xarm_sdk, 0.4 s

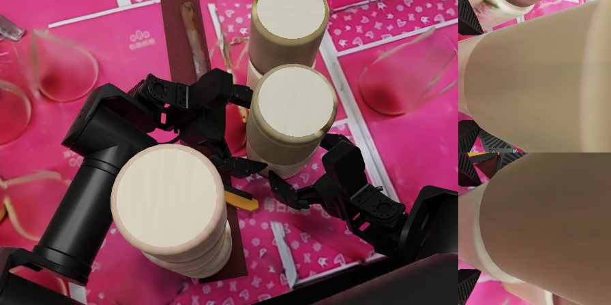R 348 -164 67, 75 23 -62, 30 -96 0, 106. L 382 -133 94, -30 -74 -61, -93 37 0, 107. Camera 149 36 870, 29 -11 -95, -36 -93 0
right.set_servo_cartesian([348.0, -164.4, 67.5, 179.7, -51.4, 17.4])
right.set_gripper_position(835)
left.set_servo_cartesian([382.3, -133.2, 93.6, -180.0, -52.7, -111.9])
left.set_gripper_position(841)

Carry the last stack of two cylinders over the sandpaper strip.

right.set_servo_cartesian([355.4, -159.2, 64.7, 180.8, -53.4, 16.5])
right.set_gripper_position(734)
left.set_servo_cartesian([376.8, -141.1, 85.9, -179.3, -53.9, -113.7])
left.set_gripper_position(733)
